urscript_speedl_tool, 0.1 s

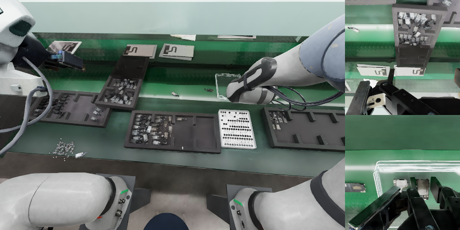R 359 700 512, 1 95 30, -100 0 5, 27. L -330 303 334, 5 86 51, -100 2 8, 88. Camera 704, -3 88 47, 100 3 0

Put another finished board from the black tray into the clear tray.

speedl(in_tool([0.000, 0.000, 0.000, 0.00, 0.00, 0.00]), a=5) # right
rq_move(150) # right
speedl(in_tool([0.000, 0.000, 0.000, 0.00, 0.00, 0.00]), a=5) # left
rq_move(0) # left
